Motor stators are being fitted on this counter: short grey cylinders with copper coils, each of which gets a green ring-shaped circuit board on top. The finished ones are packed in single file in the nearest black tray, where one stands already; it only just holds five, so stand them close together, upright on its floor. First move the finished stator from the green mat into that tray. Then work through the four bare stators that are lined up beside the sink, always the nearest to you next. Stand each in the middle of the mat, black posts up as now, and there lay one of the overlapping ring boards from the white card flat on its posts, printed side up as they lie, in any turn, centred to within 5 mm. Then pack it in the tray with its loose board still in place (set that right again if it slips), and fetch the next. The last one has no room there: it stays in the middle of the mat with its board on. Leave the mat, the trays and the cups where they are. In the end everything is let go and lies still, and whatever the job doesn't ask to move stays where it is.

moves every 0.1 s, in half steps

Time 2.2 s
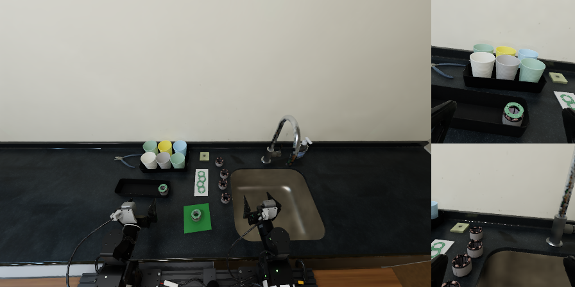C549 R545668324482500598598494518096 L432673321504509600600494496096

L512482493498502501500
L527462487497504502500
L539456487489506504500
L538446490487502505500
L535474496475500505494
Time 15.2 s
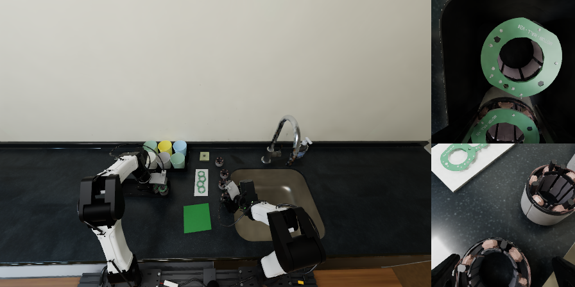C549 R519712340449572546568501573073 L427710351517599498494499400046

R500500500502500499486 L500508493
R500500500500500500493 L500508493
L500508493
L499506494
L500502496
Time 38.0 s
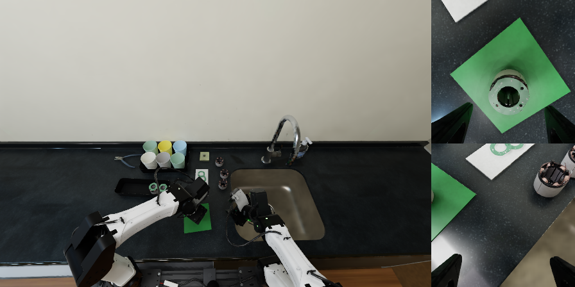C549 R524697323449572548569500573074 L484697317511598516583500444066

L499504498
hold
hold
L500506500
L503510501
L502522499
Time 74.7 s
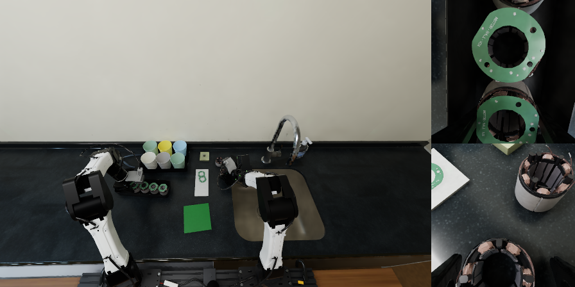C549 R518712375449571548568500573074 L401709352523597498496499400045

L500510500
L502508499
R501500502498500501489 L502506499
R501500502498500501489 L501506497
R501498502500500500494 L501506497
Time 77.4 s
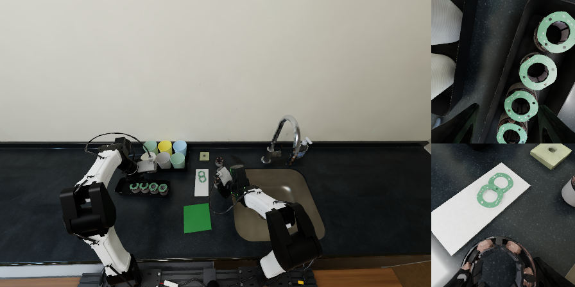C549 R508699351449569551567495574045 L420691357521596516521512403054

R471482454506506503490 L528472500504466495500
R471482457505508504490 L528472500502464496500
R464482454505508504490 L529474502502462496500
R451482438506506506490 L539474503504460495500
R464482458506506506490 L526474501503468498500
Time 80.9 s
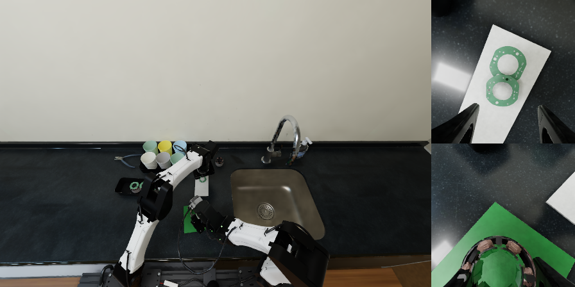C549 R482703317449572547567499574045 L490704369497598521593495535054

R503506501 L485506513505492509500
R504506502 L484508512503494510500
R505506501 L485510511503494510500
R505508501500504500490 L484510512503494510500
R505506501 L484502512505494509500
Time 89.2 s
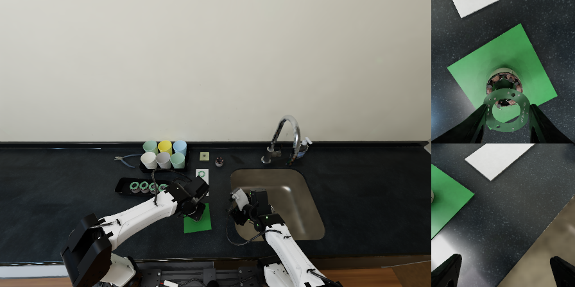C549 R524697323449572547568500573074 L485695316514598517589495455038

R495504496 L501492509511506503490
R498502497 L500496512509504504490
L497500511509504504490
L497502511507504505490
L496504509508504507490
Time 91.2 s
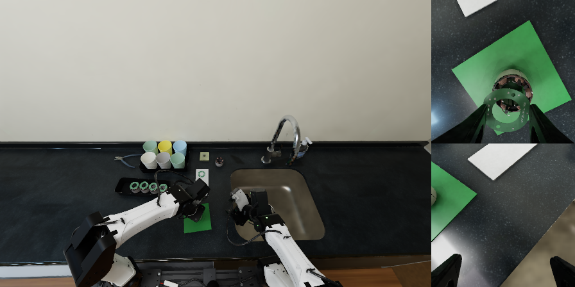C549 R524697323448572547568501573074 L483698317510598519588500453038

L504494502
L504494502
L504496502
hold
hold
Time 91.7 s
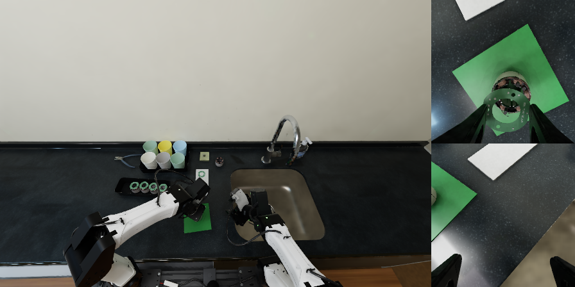C549 R524697323448572547568501573074 L484697318510597520588500453038

hold
L502508496
L504516495
L503516494
L498522492
L492530491
L491536489495498503490
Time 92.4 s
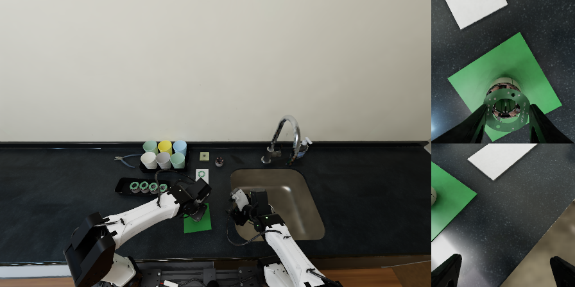C549 R524697323448572547568501573074 L486697319513596523588499452038

L487538485494498506490
L486542483492498507490
L486544483492498507490
L484542484491496508490
L483540482491496508490
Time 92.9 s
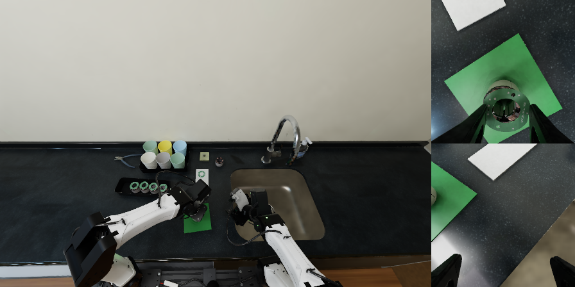C549 R524697323448572547568501573074 L487698319514596523588499452038

L484538484491496508490
L484538484491498508490
L484536484491498508490
L484536484491498508490
L485530486492498507490
L492518493495498503490
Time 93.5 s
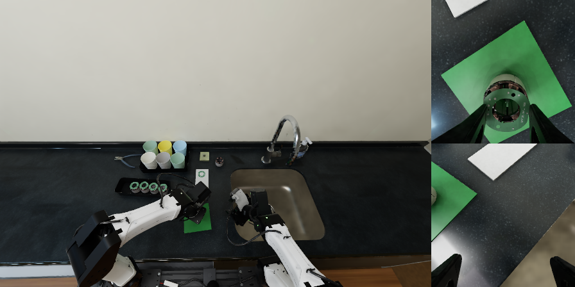C549 R524697323448572547568501573074 L485702317511597520588500452038

L496508498
hold
hold
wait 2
L502500499500500500530
L502500499500500500530
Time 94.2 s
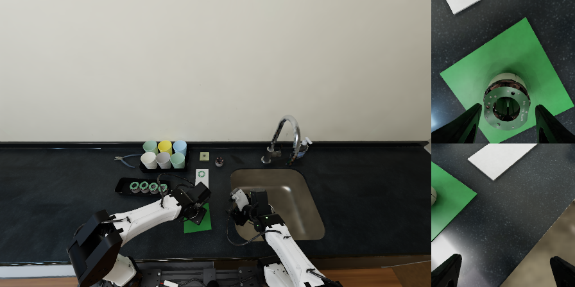C549 R524697323448572547568501573074 L485703316511597520588500453058

L500500500500500500518
hold
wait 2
L495508507500496500500
L489518513500494500500
L488528511
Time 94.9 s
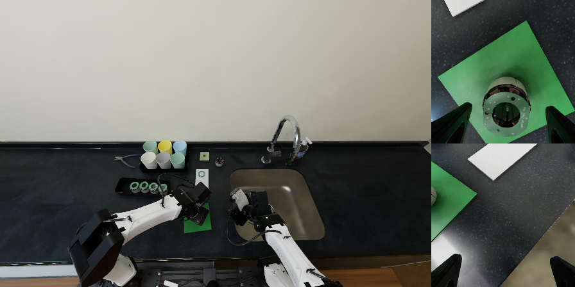C549 R524697323448572547568501573074 L485704318511597520589499454067

L488532507
L492528502
L494524501
L501516497499502503492
L507512492499504503492
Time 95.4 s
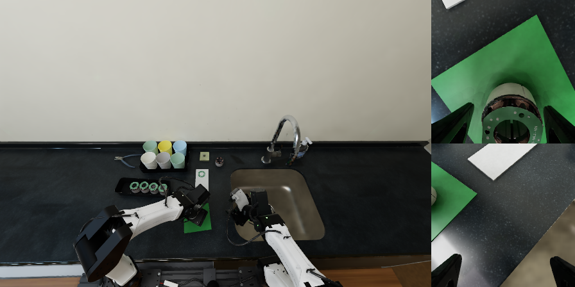C549 R524697323448572547568501573074 L484710318510598520589500454062

L512492497503504498461
L515474505508504493465
L511474507506502494480
L511476507506502494479
L511476507506502494479
L511476507506502494490
L512464509509502492490
L512452509513502490490
R497476518507500500500 L512424514510504485490
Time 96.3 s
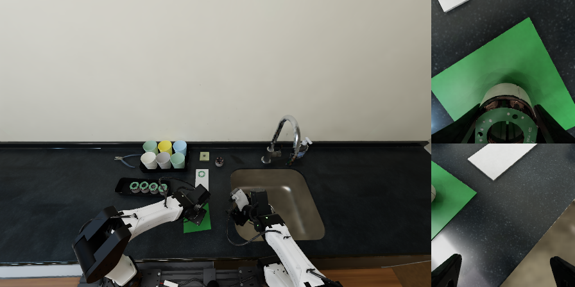C549 R524697323448572547568501573074 L485708318512597521589499454046

R493452536514500501500 L511406515506506483490
R490448552516500500500 L497396523507512484490
R486450564514500501500 L486390536513520483490
R486464564512500500500 L470388540516524488490
R488472548507500500500 L479412533516524491490
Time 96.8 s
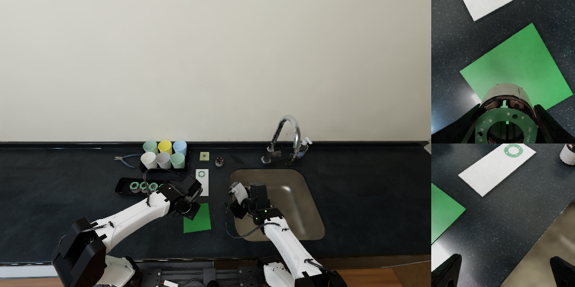C549 R523693330449570550568498573074 L479694319517597520586495449046

R487474554507500500500 L472434535516528491490
R483474567507500500500 L454450536513530495490
R480476578507500500500 L433456541512532497490
R484478560507500500500 L455458530514528497490
R481478559507498500500 L456462532514532497490
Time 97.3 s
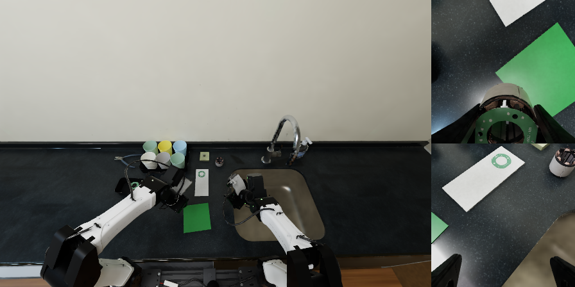C549 R522692339450570551569497572074 L467690325520596520580496440046

R477478564505498501500 L449466532514534497490
R475478577507498500500 L432470539514534497490
R477480560507498500500 L453468531514532497490
R477480560505498501500 L454468529513534499490
R475480565505498501500 L450468533513536499490
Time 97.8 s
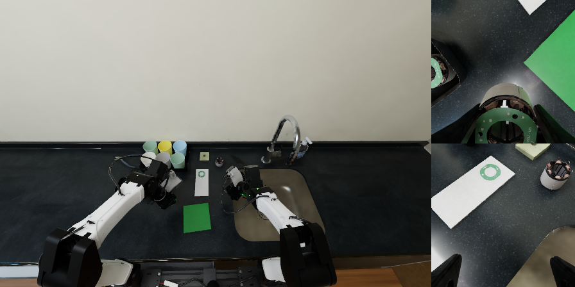C549 R520692350450570551569496572074 L454690329521596518571497430046

R472480576505498501500 L433470543513536499490
R475482561505498501500 L453474539513530499490
R475482561505498501500 L454478536511532498490
R473482566505498501500 L447476537511534498490
R471482574505498501500 L432476546512534500490
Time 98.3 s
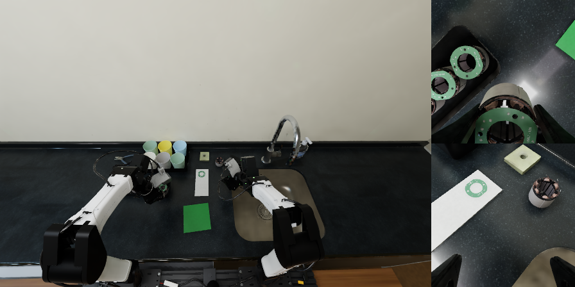C549 R518691361450569552569495572074 L440690334522596517562499422046

R475486556 L450476538513532499490
R474488554 L452476537513532499490
R472488560 L444476539511534498490
R469490571 L428476544512534500490
R474492554 L447478537512530500490
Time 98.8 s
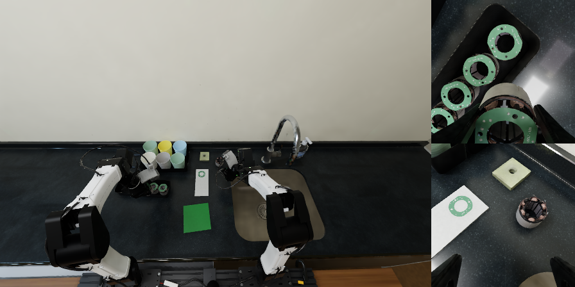C549 R516690372450569553569495572074 L426689340523596515551502414046

R474492554 L448478534512532500490
R472490560 L442478536511532498490
R470490572503498501500 L424480544512532500490
R474492554 L444480535512528500490
R474494552 L445480534512530500490
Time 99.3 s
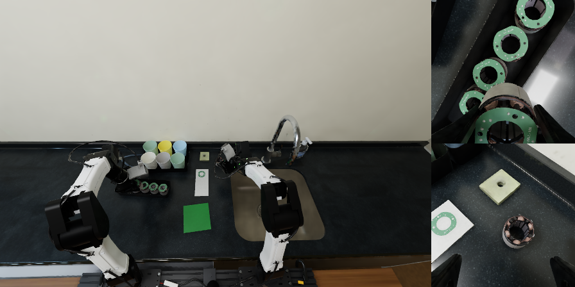C549 R514690382450569552569495572074 L413689344523596512538503408046

R473492557 L439478535510530501490
R470492568 L423480542510532501490
R473496550503498501500 L443484533510526501490
R475496544 L442484531510528501490
R474496543 L435482531510530501490
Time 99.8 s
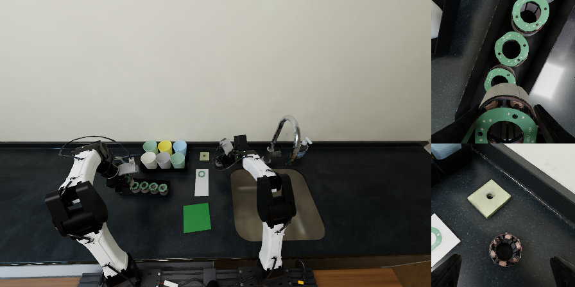C549 R513690391451569553569495572074 L400689349524597509525503403046

R472496551 L421484536511530503490
R472504544 L427490530508528502490
R473510537500498500500 L441494525505526501490
R481524523496498500500 L466508517504522502490
R487534514494498501500 L485518511499518503490
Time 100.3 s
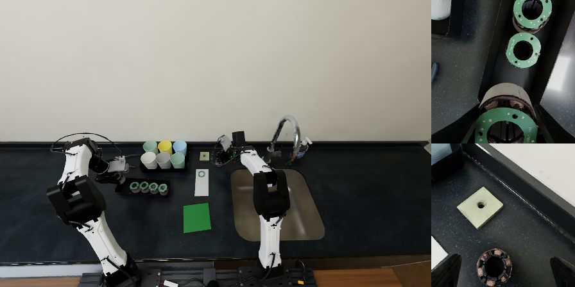C549 R512692396451570552569495572074 L389690353525597506513503401046

R491536508495498503500 L498520504497512502490
R491530508495498503500 L499514505498510501490
R491526505496498505500 L499510505498508501490
R490528503496498505500 L501510506500506500490
R489530502496498505500 L501510506500506500490
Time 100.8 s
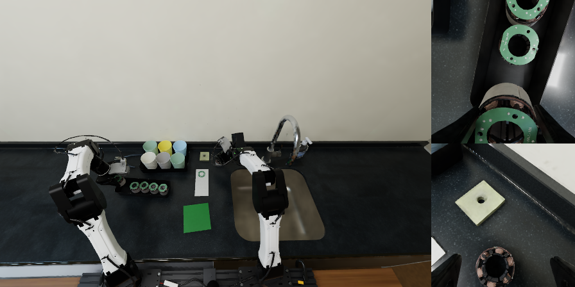C549 R512695396451571550569496572074 L388694352524597502510500401046

R490536499493498504500 L506510506500506500490
R491542496491498505500 L506514503499506498490
R493546495490498503500 L508518502496506498490
R493542495491498505500 L509518499496506498490
R494534497493498504500 L507514500496506498490
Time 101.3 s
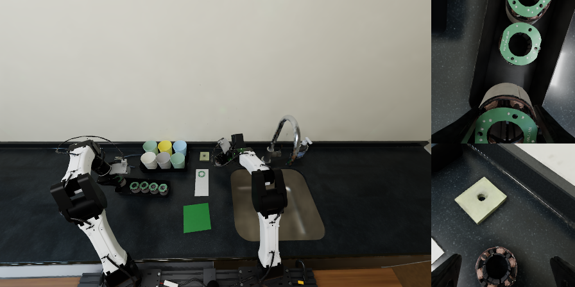C549 R511697396450571549568498573074 L388696353524597501510499400046

R494530497493498504500 L507508500499506498490
R495528499493500504500 L506506503
R495528499495500503500 L508504502
R495526499495500503500 L507504500501506497490
R496522498495500503500 L507504500
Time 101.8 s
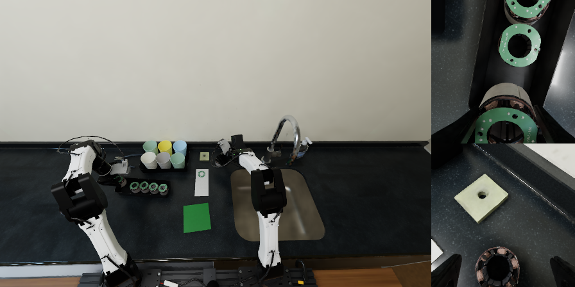C549 R511699396450572548568499573074 L388696353524597501509499400046

R496514498 L504504500
R497504499 L504502500
L503502501
hold
hold
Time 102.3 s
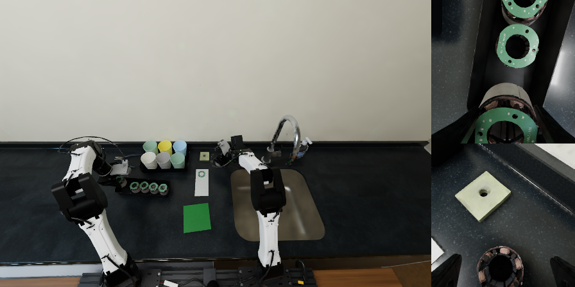C549 R511701396449572547568501573074 L388697352524597500507498400046

hold
hold
hold
hold
R500510500 L503510501
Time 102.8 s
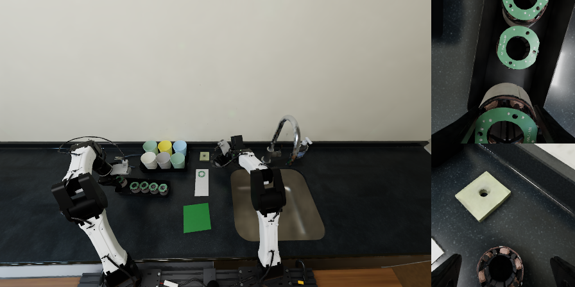C549 R511701396449572547568501573074 L389697353525597500507499400046

R503520501 L504520500
R502538499 L508534498
R503550498 L507540496
R503552498 L507538496
R503546498 L507538496
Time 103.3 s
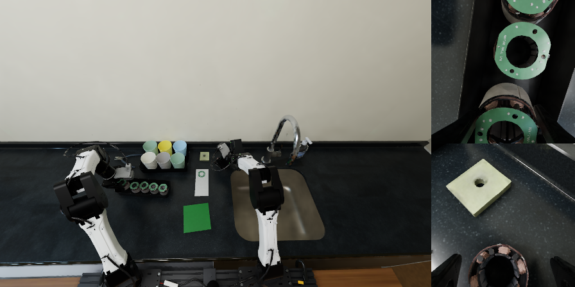C549 R511708396449572548568500573074 L389705353525597501506499400046

R503532498 L507532496
R503524498 L505528497
R503514501 L505522497
R503508501 L503518498
R503504501 L502512496
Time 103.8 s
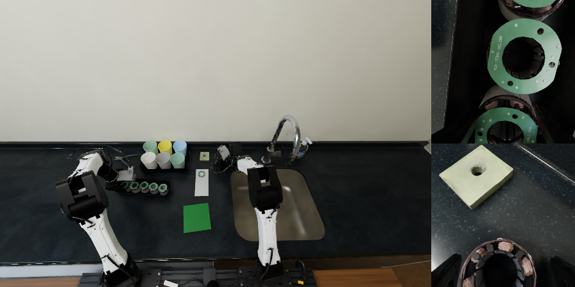C549 R511712396449572547568501573074 L390710353525597501506499400046

L501508497
R503502501500500500488 L501508497
R503500501500500500488 L501508497
R503502501500500500494 L501508497
L501508497
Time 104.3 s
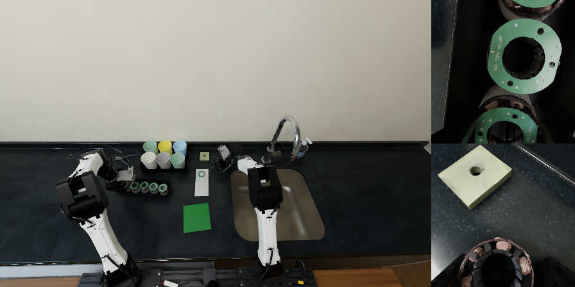C549 R511712396449572547569501573063 L390710353525597501506499400046

L501508497
L501508497
R499478505504498500463 L501508497497498499514
R498456513509498499463 L501506497497498499508
R498458513509500499481 L501506497497498499506
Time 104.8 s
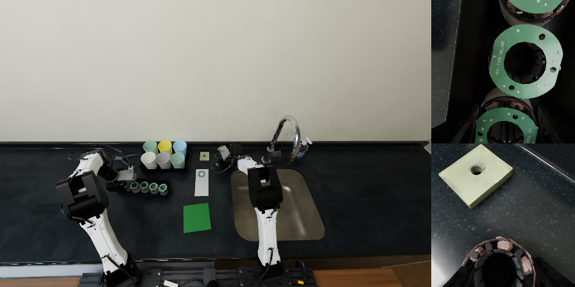C549 R511712396448572547568501573046 L391710353526597502506500400055

R499458514509500499481 L497506495
R499458514509500499480 L495482499500498504500
R498458513509500499490 L492460502507498508500
R499438514513500502490 L491440505513498511500
R498416517515500503490 L491420505519498512500
R486392508518498499490 L501380509522500515500
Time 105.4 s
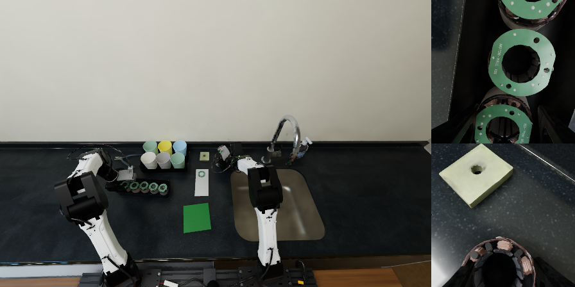C549 R511712395449572546568502573046 L391707353524597504507503400054

R472368500520498498490 L508350514525500516500
R472366484525498499490 L536370519521490509500
R473376465528500500490 L557396527521482504500
R474404439522500501490 L576422523517472497500
R479434452514500501490 L560444512513476495500
